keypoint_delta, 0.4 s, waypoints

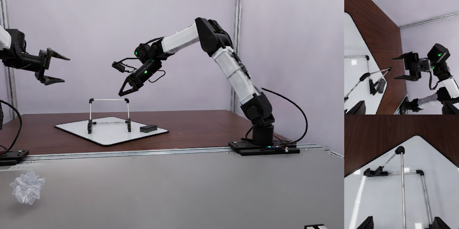R -203 123 1149, -75 65 -12, -14 2 99, 65. L -412 30 1088, 78 22 59, 31 -95 -6, 82. Camera 270, 0 18 98, 100 0 0

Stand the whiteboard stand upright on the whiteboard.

R569465497505499480495498514 L500500500501496500499504500
